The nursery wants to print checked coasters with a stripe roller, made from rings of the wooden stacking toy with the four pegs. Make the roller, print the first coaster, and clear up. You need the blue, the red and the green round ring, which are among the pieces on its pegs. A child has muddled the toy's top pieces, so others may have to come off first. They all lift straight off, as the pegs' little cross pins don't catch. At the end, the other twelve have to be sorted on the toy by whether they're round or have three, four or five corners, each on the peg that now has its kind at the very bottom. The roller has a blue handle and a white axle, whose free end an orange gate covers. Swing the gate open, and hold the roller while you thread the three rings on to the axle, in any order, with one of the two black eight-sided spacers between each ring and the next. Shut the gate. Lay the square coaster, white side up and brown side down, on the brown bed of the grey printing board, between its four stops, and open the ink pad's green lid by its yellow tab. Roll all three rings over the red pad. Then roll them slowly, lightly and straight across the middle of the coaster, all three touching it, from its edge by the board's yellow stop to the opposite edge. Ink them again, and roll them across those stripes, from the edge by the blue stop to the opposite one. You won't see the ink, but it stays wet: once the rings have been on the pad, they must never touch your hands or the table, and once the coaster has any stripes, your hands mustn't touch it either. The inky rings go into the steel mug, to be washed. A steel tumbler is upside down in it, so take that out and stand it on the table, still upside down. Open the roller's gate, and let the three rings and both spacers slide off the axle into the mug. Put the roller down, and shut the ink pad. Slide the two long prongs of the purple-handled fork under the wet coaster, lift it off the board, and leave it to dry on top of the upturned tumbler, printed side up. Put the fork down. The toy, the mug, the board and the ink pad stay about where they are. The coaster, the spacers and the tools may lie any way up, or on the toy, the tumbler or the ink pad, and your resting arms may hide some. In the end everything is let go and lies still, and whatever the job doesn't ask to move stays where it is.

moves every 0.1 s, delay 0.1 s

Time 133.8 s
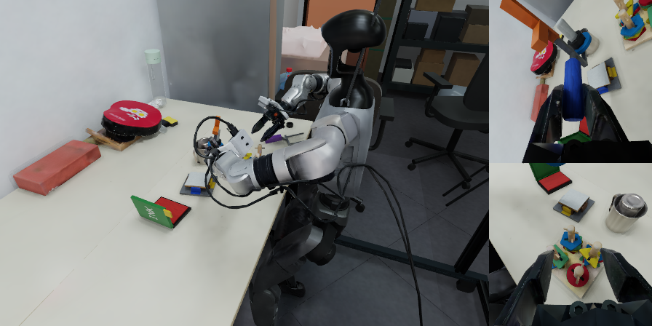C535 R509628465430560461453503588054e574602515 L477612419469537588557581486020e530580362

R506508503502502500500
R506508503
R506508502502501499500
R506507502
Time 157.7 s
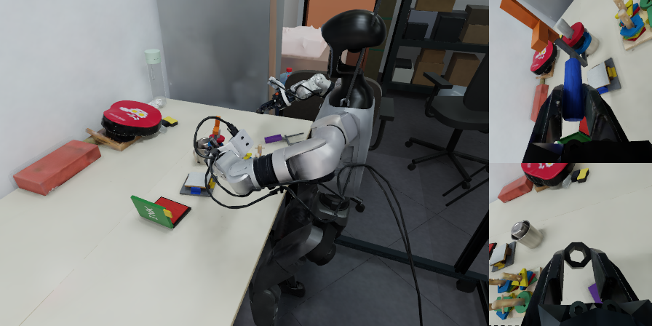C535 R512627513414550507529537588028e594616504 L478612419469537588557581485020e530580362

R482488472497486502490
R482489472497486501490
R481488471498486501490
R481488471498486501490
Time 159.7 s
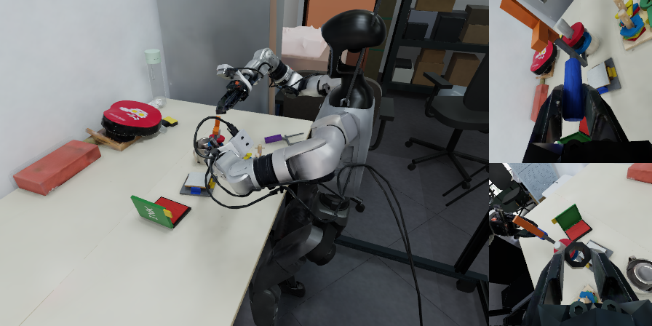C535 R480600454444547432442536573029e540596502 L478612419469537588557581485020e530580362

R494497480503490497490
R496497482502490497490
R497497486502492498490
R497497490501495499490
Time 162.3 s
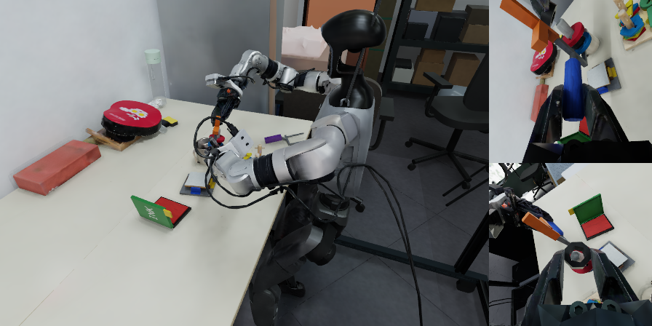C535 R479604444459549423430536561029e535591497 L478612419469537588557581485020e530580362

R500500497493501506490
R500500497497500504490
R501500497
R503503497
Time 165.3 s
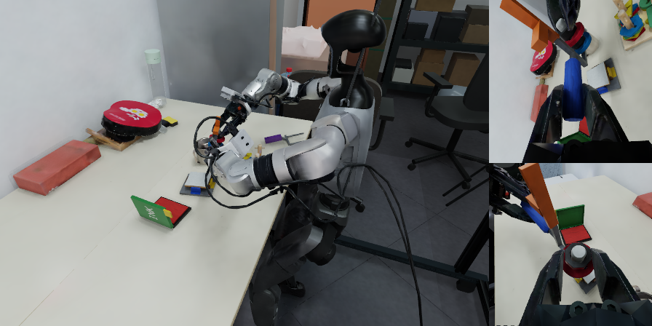C535 R479611441436545437429497570034e540602499 L478612419470537588557581485020e530580362

hold
hold
hold
R503487502
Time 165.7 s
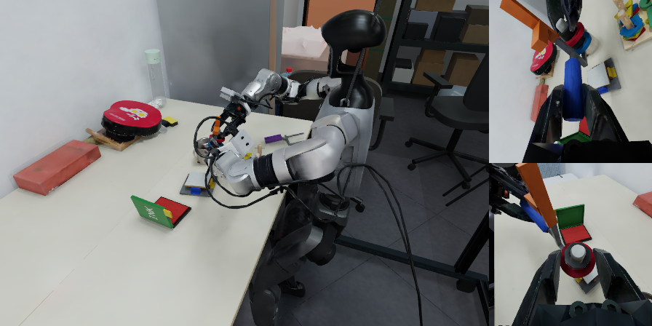C535 R479611441437545437429498570037e540602499 L478612419470537588557581485020e530580362

R506473504
R519481512501502499518
R530496517501503498518
R536506519501504498510
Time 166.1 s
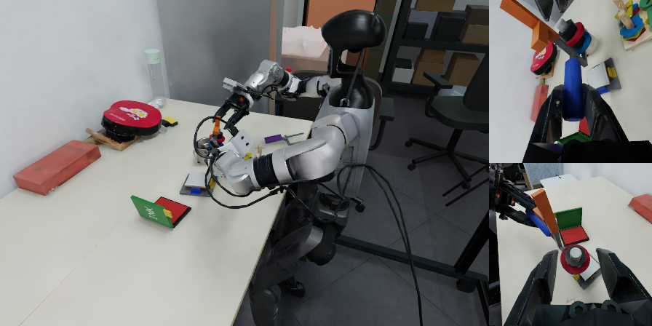C535 R483606444436546439430497572049e541599501 L478612419470537588557581485020e530580362

R536508518501504498500
R536510518501504498500
R535511518501504497500
R524507510
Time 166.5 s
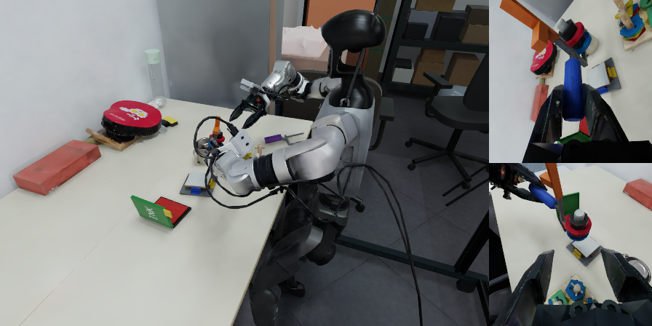C535 R495610452433549444435499576054e550603508 L478612419470537588557581485020e530580362

R523509511501502498500
R525514515501504497500
R530517520502506497500
R520509511501504499500
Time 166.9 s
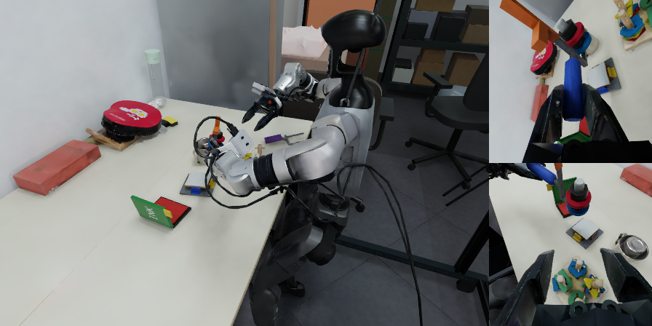C535 R505615459432554449440500580054e561605512 L478612419470537588557581485020e530580362

R517513512501506498500
R515519515501508496500
R516523517502508495500
R512516514502507497500
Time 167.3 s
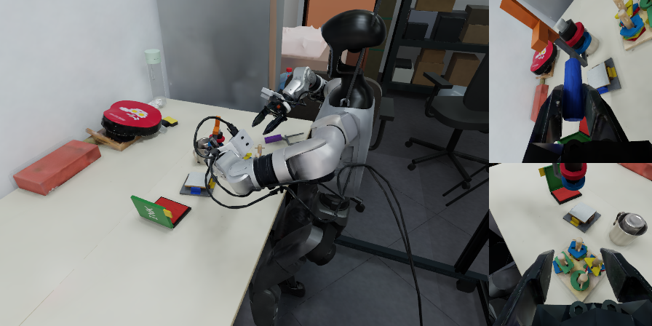C535 R511620463431557455445501584054e570607513 L478612419470537588557581485020e530580362

R505515510502506498500e514501500
R500515506502505498500
R498516504502504498500
R500516503501503497500
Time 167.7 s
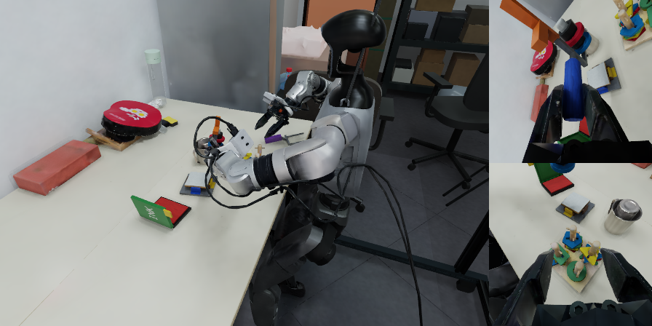C535 R512625466429559461451500587054e575608513 L478612419470537588557581485020e530580362

R500514503500503497500
R500513503500503497500
R500513503501503497500
R500514503501503497500
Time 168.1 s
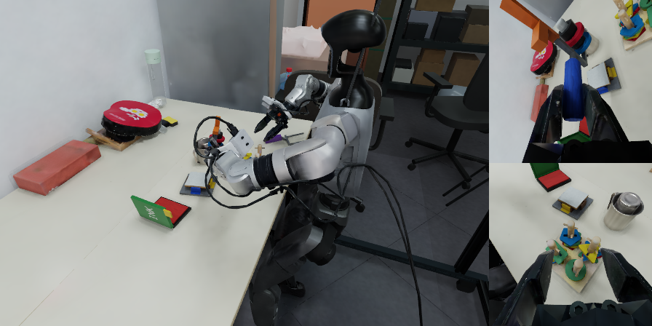C535 R511628466429560463453500588054e575610512 L478612419470537588557581485020e530580362

R501512503500502497500
R502509502
R502506501
R502505500
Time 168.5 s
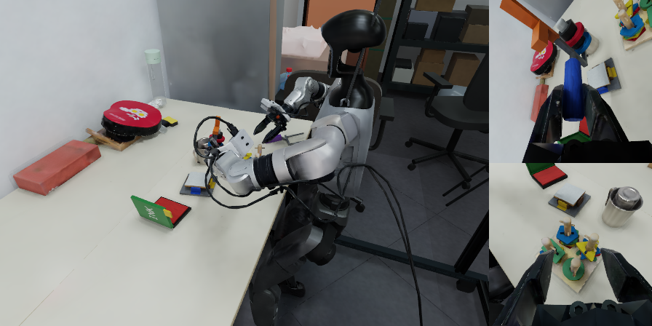C535 R511630467429561465455500589054e575611511 L478612419470537588557581485020e530580362

R502505501
R502505501
R502504500
R501502500
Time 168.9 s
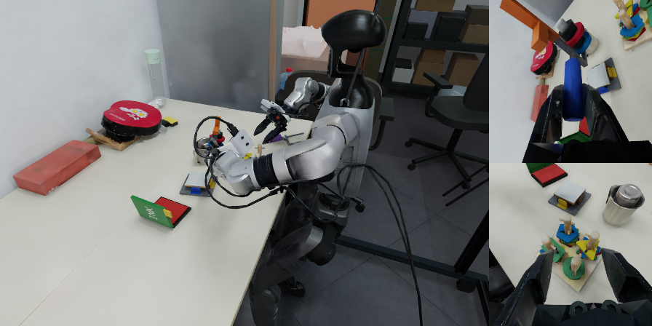C535 R511631467429561465455500589054e575611511 L478612419470537588557581485020e530580362

hold
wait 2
R500510500
R500520500
R498526501
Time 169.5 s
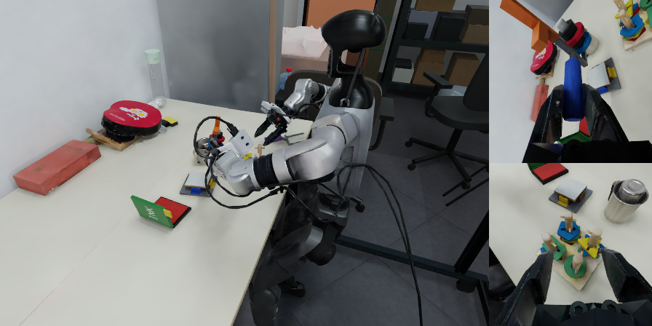C535 R512634467430562464455502589054e577612510 L478612419470537588557581485020e530580362

R497526501
R497524501
R498520500
R498516499
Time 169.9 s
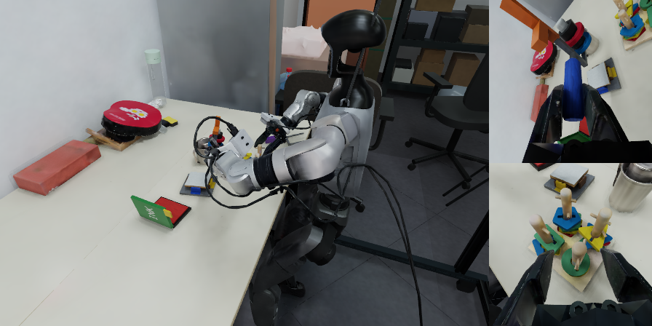C535 R511644467430563465456502590054e581617507 L478612419470537588557581485020e530580362

R499509499
R499507499
R499507498
R500508498
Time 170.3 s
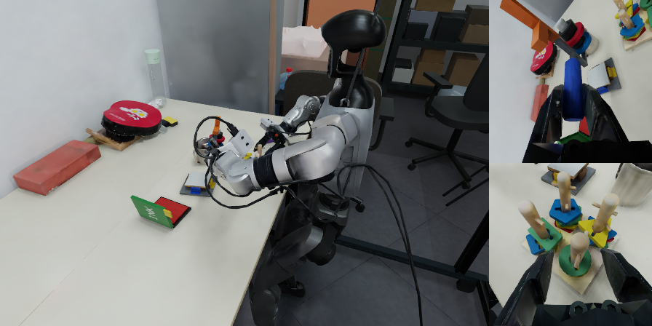C535 R511648467430562465456501590054e582618506 L478612419470537588557581485020e530580362

R500507498
R500507498
R499507498
R500504498
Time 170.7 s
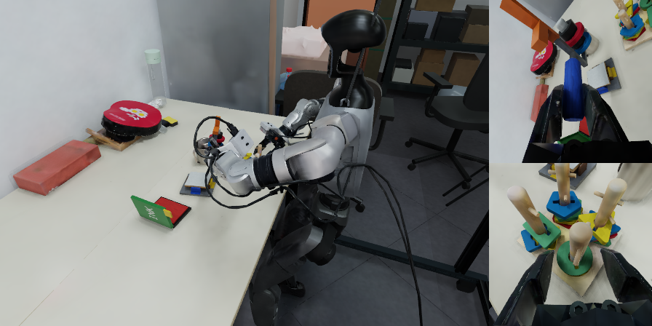C535 R511651467430563465456501590054e583619506 L478612419470537588557581485020e530580362

R500501498
R500499497
R500499498
R500499498
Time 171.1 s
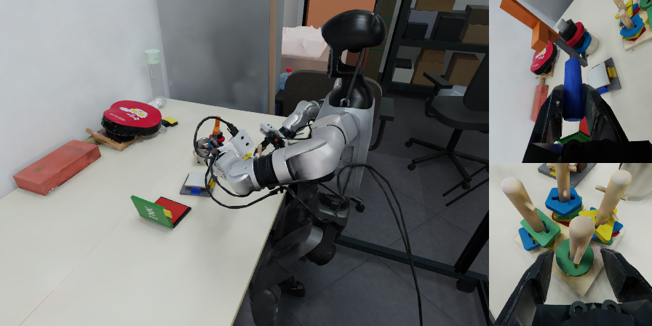C535 R511652467430563465456501590054e583619505 L478612419470537588557581485020e530580362

R500498498
R500499498
R500499498
R500499498
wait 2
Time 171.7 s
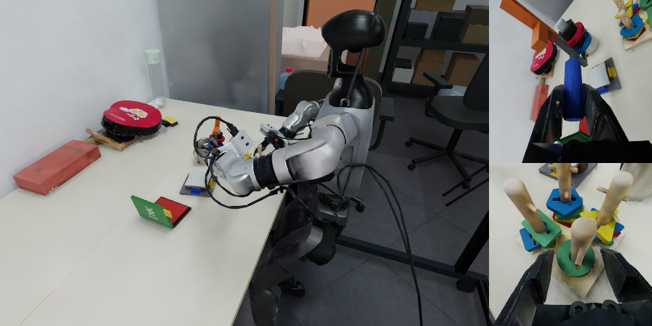C535 R511652467430562465456501590054e583619505 L478612419470537588557581485020e530580362

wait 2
R500503500
R501506499500499501500
R500505500500499501470
R500504501500500500470
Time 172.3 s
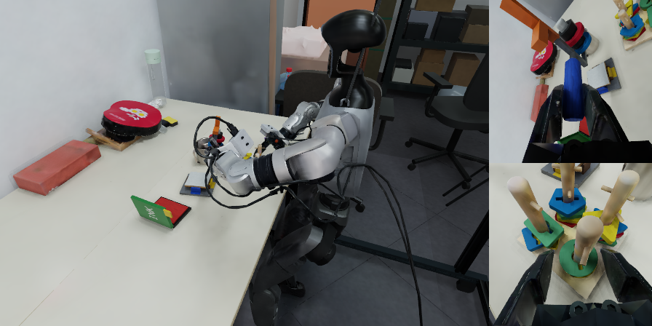C535 R511652466430561464455500589049e583619505 L478612419470537588557581485020e530580362

R500502501500500500481
R500502501500501500481
R500502501500501499481
R500495501
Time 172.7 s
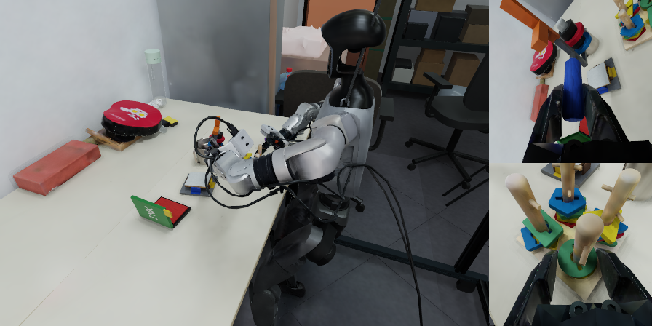C535 R511653466429561464455500589044e584619505 L478612419470537588557581485020e530580362

R501489501
R501483501
R500480500
R500479500
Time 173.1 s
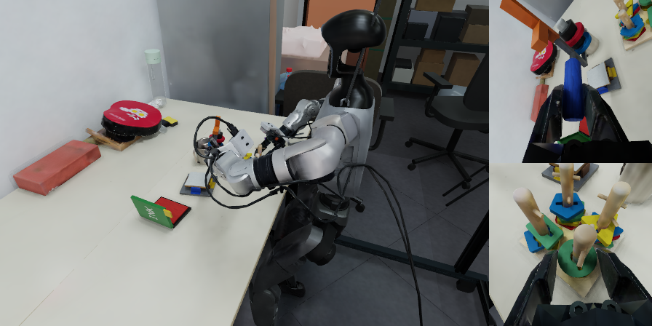C535 R511649466430562464455501589044e583619506 L478612419470537588557581485020e530580362

R500480500
R501480501
R501481501
R501481501
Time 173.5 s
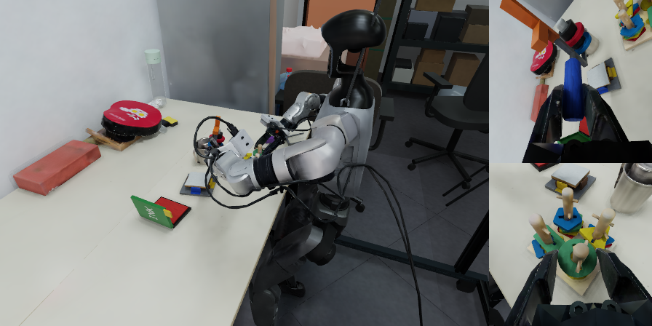C535 R511642466430561464455501589044e580617507 L478612419470537588557581485020e530580362

R501481501
R501481501
R501481501
R501481500e491486509
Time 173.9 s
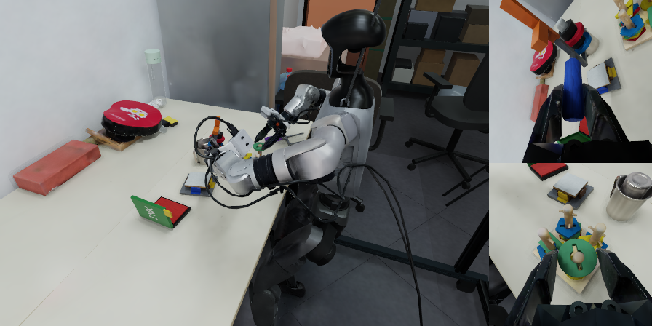C535 R511636466429561464455501589044e578615509 L478612419470537588557581485020e530580362

R501481500
R501487500
R500493499
R499497501
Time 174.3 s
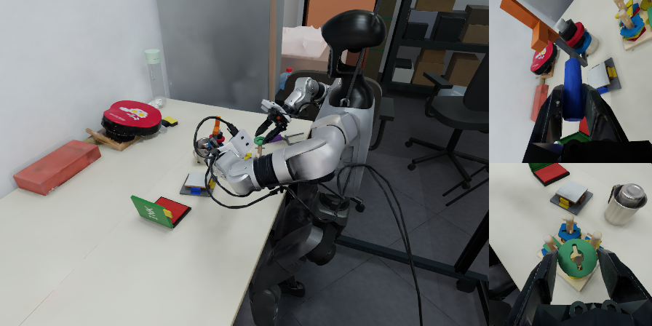C535 R512631466430562464455501589044e575611511 L478612419470537588557581485020e530580362

R498498502
R498498502
R498498502
R498498502
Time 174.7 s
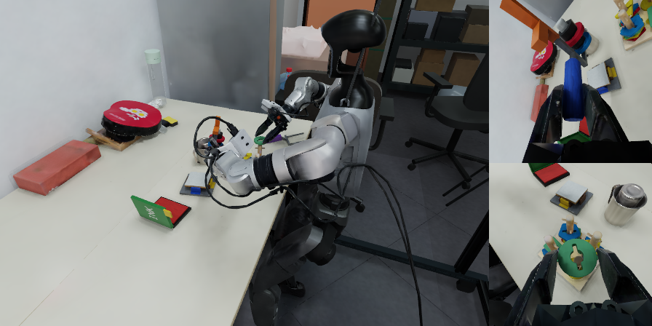C535 R511631466430562464455501589044e575611511 L478612419470537588557581485020e530580362

R499499502
hold
hold
hold
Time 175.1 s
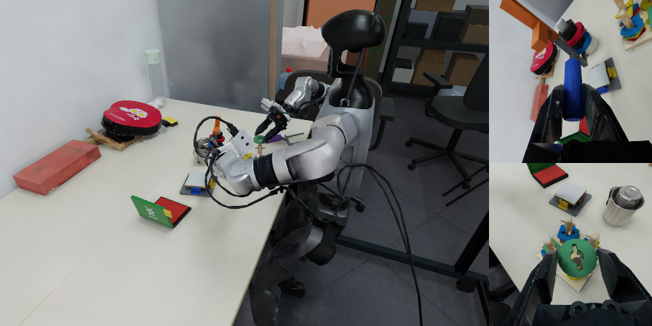C535 R511630467429561464455500589044e574610512 L478612419470537588557581485020e530580362

hold
R484483500503499504490
R468466499505498507490
R461459494506497508490
R463463489504498505490
R463465483505498505490
